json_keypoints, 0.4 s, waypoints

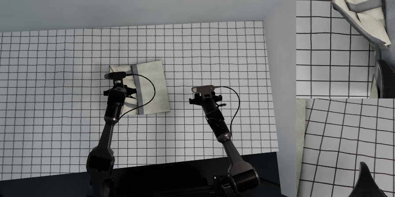R 448 -189 162, 62 5 -78, 8 -100 0, 41. L 473 184 166, 30 0 -95, 4 -100 1, 12. Camera 240 65 1461, 14 0 -99, -4 -100 0
{"right": {"points": [373.5, -194.6, 256.6, 445.4, -158.3, 162.5, 450.0, -219.2, 162.4]}, "left": {"points": [436.9, 184.2, 280.1, 474.0, 168.4, 165.9, 472.8, 200.1, 165.6]}}

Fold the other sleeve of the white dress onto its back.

{"right": {"points": [361.1, -248.7, 259.0, 433.8, -212.4, 165.4, 438.1, -274.1, 165.2]}, "left": {"points": [429.5, 128.1, 306.2, 479.6, 118.5, 197.1, 478.4, 138.5, 196.7]}}
